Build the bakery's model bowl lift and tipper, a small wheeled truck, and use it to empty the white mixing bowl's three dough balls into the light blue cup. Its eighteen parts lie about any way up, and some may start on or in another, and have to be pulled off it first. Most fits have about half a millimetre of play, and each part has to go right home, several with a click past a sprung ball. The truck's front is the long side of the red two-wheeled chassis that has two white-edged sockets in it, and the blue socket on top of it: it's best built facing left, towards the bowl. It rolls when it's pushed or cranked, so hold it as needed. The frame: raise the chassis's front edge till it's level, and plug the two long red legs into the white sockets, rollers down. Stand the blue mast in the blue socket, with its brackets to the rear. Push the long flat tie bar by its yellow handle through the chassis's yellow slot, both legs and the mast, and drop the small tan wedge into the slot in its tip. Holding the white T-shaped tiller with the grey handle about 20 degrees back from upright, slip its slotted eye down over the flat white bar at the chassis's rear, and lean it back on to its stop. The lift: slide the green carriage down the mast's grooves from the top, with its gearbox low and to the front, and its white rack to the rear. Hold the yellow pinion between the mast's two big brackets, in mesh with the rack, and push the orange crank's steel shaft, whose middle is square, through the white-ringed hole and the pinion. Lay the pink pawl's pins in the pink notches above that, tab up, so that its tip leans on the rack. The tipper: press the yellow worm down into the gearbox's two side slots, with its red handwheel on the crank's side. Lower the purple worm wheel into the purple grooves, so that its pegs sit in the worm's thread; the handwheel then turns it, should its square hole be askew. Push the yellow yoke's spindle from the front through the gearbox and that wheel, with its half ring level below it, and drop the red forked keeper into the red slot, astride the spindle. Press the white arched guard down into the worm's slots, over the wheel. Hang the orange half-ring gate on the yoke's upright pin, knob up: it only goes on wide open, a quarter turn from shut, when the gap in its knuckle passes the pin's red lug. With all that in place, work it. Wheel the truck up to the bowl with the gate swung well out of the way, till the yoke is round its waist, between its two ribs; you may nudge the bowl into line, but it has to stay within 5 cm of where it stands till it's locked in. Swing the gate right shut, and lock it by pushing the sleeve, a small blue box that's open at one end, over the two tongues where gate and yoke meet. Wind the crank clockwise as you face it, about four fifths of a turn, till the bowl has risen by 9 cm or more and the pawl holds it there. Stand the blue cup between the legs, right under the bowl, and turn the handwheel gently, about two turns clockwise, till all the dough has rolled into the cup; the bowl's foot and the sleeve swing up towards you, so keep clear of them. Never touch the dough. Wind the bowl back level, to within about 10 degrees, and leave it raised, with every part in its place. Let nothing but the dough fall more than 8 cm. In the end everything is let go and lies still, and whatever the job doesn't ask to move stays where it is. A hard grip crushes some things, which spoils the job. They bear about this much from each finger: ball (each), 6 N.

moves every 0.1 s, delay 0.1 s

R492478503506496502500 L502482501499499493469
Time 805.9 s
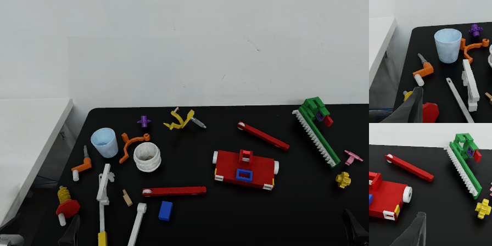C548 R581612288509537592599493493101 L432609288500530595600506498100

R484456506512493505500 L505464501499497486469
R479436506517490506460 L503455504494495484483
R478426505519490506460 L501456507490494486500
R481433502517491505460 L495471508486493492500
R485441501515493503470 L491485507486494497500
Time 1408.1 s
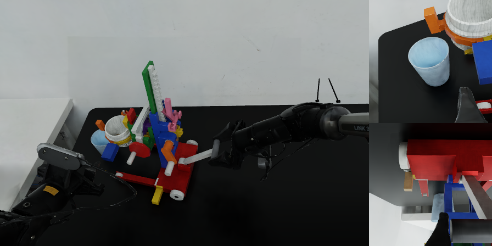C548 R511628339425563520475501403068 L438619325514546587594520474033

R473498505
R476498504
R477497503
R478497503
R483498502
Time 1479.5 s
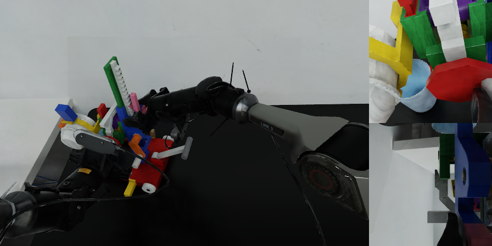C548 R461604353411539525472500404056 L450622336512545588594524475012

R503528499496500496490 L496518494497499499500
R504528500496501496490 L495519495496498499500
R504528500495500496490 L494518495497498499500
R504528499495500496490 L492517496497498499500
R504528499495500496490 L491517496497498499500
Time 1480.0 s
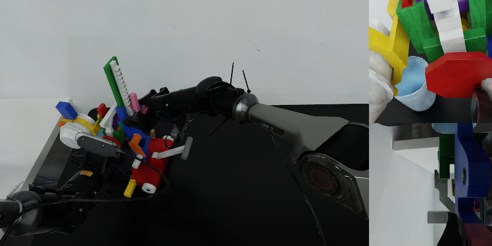C548 R461604353411539525472500404056 L450624336512545589594524475012

R504528500496501496490 L490516497497497499500
R504528500496501496490 L489515498497497499500
R504528500496501496490 L488514498498497499500
R504529500495500496490 L487512499498497499500
R504529499495500496490 L486511499499496499500
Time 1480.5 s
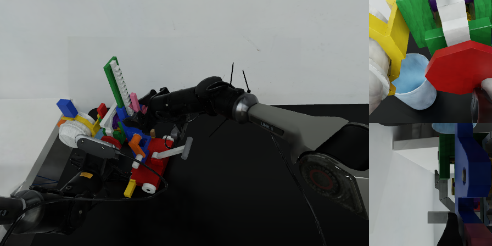C548 R461604353411539526472500404056 L449626336512545589594524475012

R504528500495500496490 L485510500499496498500
R505528501496501496490 L485509501499495498500
R505528501496501496490 L484508502499495498500
R505529501496501496490 L484506502500495498500
R505528500495500496490 L483504503501495498500
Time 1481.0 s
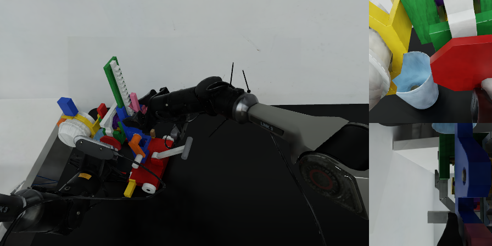C548 R461604353411539526472500404056 L448627337513545589594524474012

R505529500495500496490 L482502504501495497500
R505529500495500496490 L482500504502495497500
R505528501496501496490 L481499505502495497500
R505528501496501496490 L480498506502495498500
R505529501496501496490 L479496506503494498500
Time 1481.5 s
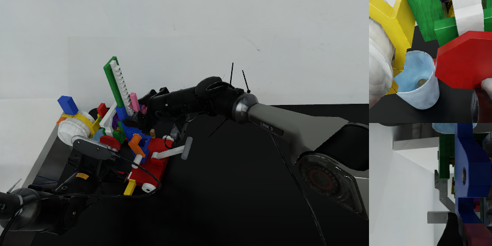C548 R460604353411539526472500404056 L447627337515544588593523473012

R505529500496500496490 L479494507503494498500
R505529500496500496490 L479492507504494498500
R505528499495500496490 L479490508504494498500
R505528500496500496490 L479488508505494498500
R505528500496500496490 L479487509505493498500
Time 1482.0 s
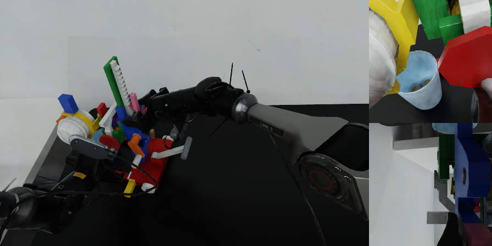C548 R460604353411539526472500404056 L446627337516545588593523471012

R505528500496500496490 L479484509505493498500
R505528499496500496490 L480482509505494498500
R504528499496500496490 L481481509506494498500
R504528499496500496490 L483483507505494498500
R504528499496499496490 L484486506505494499500
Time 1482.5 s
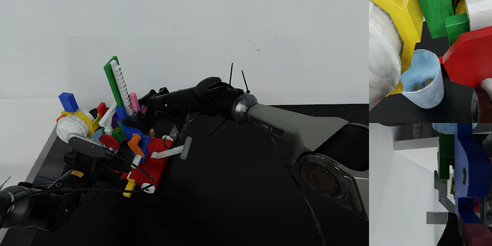C548 R460604354412539526472500404056 L444627337516546587593523471012

R504528498496499496490 L484486507505494499500
R504528499496499496490 L484486507506494498500
R504528499496499496490 L484486507506494498500
R504528499496500496490 L484486507506494498500
R504528499496499496490 L484486507506494498500
R504528499496499496490 L484486507506494498500
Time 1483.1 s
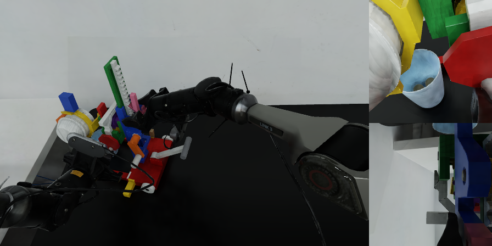C548 R460604354412539526472500404056 L444627337516546587593523471012

R504528499496500496490 L487486506506495498500
R504528499496500496490 L493488505505497498500
R504528499496499496490 L498491504504498499500
R504528499496500496490 L499493503503499499500
R504528499496500496490 L500494503503499499500
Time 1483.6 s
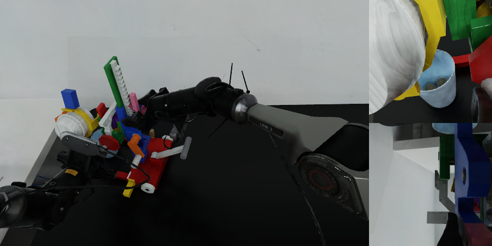C548 R460604353412539526472500404056 L440625338513544589594524475012

R504528499496500496490 L501495502
R504528499496500496490 L501496502
R504528499496499496490 L502497502
R504528499496499496490 L502498502
R504528499496500496490 L502498501
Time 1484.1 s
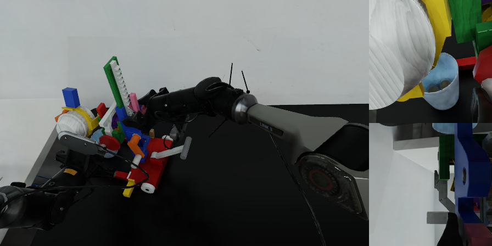C548 R460604353412539526472500404056 L440625339512543589594524476012

R504528499496500496490 L502498501
R504528499496500496490 L501498501
R504528499496499496490 L501498501
R502519498497499498490 L504506498499501500500
R500511498498499499490 L507514495497502501500
R500517497497499498490 L511515495497502501500
R500523496496499497490 L514516494497503502500
R501522497496499497490 L518515494497504501500
R501522498496499497490 L521514494497504501500
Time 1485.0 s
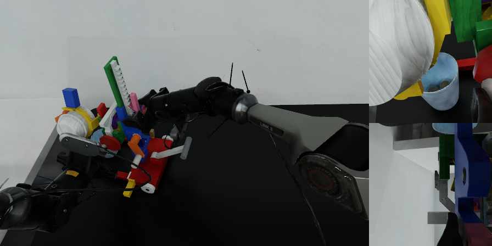C548 R460604354411539526472500404056 L440625339510541590595524479012

R501522498497500498490 L523511494497504501500
R500522498497500498490 L525509493498505501500
R499522497497500497490 L526505494498506501500
R499522497497500497490 L528502494499507501500
R499522498496501498490 L530498495499508501500
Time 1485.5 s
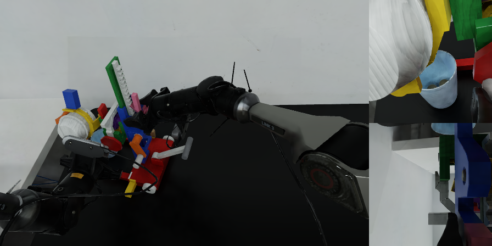C548 R461604353411539525473500404056 L442626338506541591596524483012

R498522498496501498490 L531494495499508501500
R498522499496501497490 L530489495499509501500
R498522500496502497490 L530486496500509501500
R498522501496503498490 L529483497501510501500
R498522502496504498490 L528481498502510501500
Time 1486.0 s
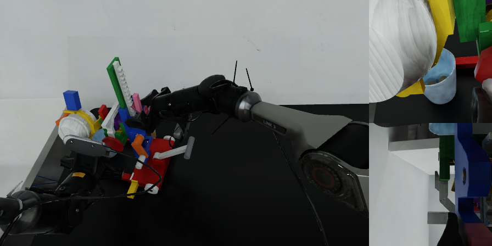C548 R462604353411539522476500403056 L443624337503543590596523486012

R497522502496504498490 L526479499502510501500
R497523503496504498490 L525479500502510501500
R498523503496504498490 L523481500501510501500
R498523504496505498490 L520483500501510501500
R498523504497505498490 L517485501501510502500
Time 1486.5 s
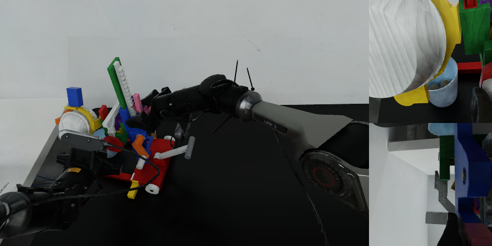C548 R462604353411539522476500403056 L442620337502543590597521488012

R498523504496505498490 L514485501501510503500
R498523504497505498490 L514485501502510503500
R498523504497504498490 L511486502502509503500
R498523504497504498490 L508487502503508503500
R498523504496505498490 L507488502503508503500
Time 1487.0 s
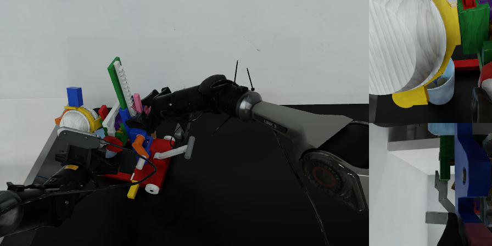C548 R462604352411539522476500403056 L442620337506546589597520483012

R497523503496504498490 L509489502503507504500
R497523503496504498490 L510490502503507504500
R497522503496504498490 L510490502503506504500
R498523503496504498490 L510490501503506503500
R498522503496504498490 L510490502503506503500
R497522503496504498490 L510490502503506503500
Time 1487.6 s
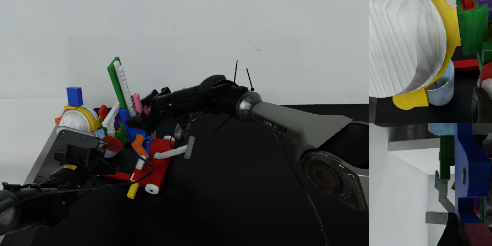C548 R462604352411539522476500403056 L442619337507546588596520482012

R497523503496504498490 L510490501503506503500
R498522503496504498490 L510490501503506504500
R498522503496504498490 L510490502503506504500
R497523503496504498490 L510490502503506504500
R497523503496504498490 L508492502503506504500
R497523502496504497490 L505495503503506504500
R497523502496504497490 L503497503503506504500
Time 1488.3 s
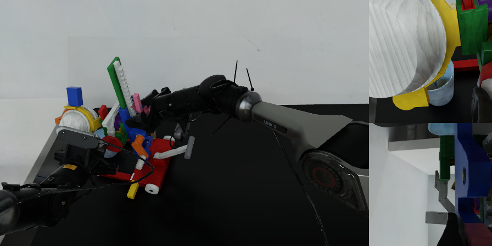C548 R462604352411539522476500403056 L442619337508546588596520481012

R497523501496503497490 L502499504503506503500
R498523501496503497490 L503499503502505503500
R498523500496502497490 L502500503502504502500
R499523500496502497490 L501503503502504503500
R499523499496502497490 L501503502501504502500
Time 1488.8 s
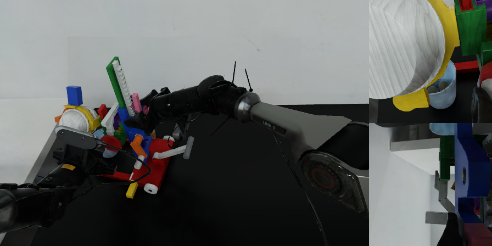C548 R461604353411539524474500403056 L441620338510545589595521479012

R498524499497501497490 L500505502501503502500
R498524498497501497490 L498506502500503502500
R499524498497501496490 L498506502500503502500
R499524498497501496490 L499506501499502502500
R499524498496501497490 L500506500
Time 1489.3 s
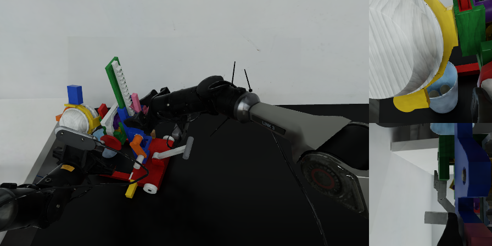C548 R461604353411539524474500404056 L441620338512543590594523477012

R499524498496500497490 L501506500
R499524498497500496490 L501506500
R499524498497500497490 L500506500
R499524498496500497490 L500506500
R499524498497500496490 L500506500
R499524498497500497490 L501505500
R499524497497500497490 L500506500
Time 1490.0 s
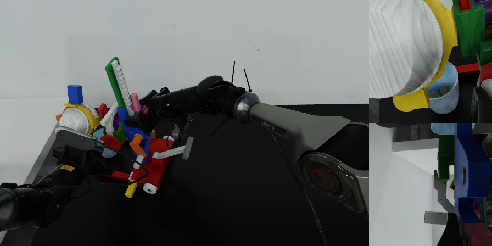C548 R461604353411539525473500404056 L441620338512543590594523477012

R500524498497500497490 L500506499
R499524497497500496490 L499513498497501501500
R500524498497500497490 L498521496495501502500
R500524497497500497490 L499525495495501502500
R500524497497499496490 L499527493493501502500
R500524497497499496490 L500527493493501502500
